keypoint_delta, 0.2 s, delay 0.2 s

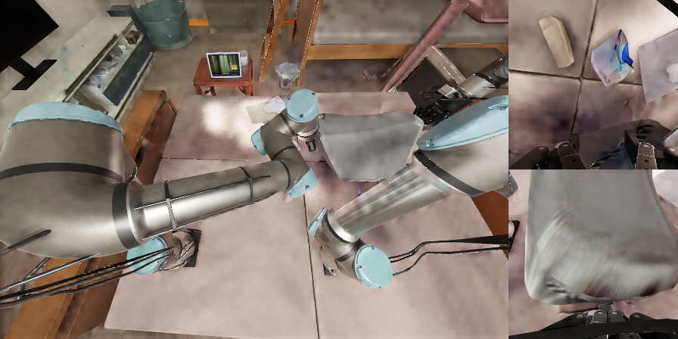R 655 508 416, -39 91 -17, -3 17 98, 1. L 230 515 381, 40 86 32, -18 -26 95, 57. Camera 766, -2 91 42, 100 2 0

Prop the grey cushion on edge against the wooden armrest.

R479490501498500504498499496 L486489500503501495500498503
